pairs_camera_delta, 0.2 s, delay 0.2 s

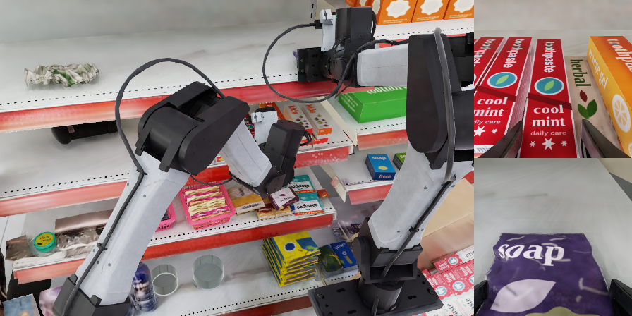R 179 -213 870, -16 -28 95, 99 -11 13, 82. L 43 -45 938, -23 -41 88, 97 -16 17, 39. Camera 605, 0 -78 -63

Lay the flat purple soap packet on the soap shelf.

R: position x=+2 y=+1 z=-6 rotation rx=-0.4 ry=-0.7 rz=-0.6 grip=-19 | L: position x=+9 y=+32 z=-37 rotation rx=+0.1 ry=-1.2 rz=-0.9 grip=-1
